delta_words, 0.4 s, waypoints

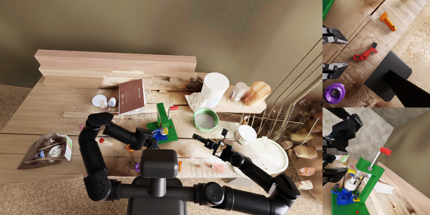R 234 1000 456, -86 2 51, 28 86 44, 28. L -18 1177 374, 17 97 -18, -78 2 -63, 42. Camera 1276, 2 83 56, 100 -2 0

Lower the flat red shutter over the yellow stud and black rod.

R right 10 up 7 near 2 tipnear 2 cw 1 tipleft 1 close 1 L right 6 down 70 near 24 cw 4 tipleft 1 open 1
